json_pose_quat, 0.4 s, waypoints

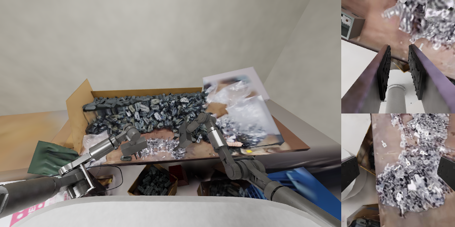R 586 -31 126, 2 49 -87, 100 -2 1, 94. L 526 247 45, 0 -1 -100, 47 -88 0, 19. Base. Camera 58 1 858, 77 0 -64, 1 -100 1
{"right": {"position": [0.586, -0.031, 0.126], "rotation": [0.175, -0.690, -0.678, -0.186], "gripper": 0.094}, "left": {"position": [0.526, 0.247, 0.045], "rotation": [0.003, 0.971, 0.240, -0.001], "gripper": 0.019}, "base": [0.000, 0.000, 0.000]}

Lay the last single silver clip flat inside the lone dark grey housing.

{"left": {"position": [0.526, 0.218, 0.038], "rotation": [0.000, 0.998, 0.059, -0.002]}}
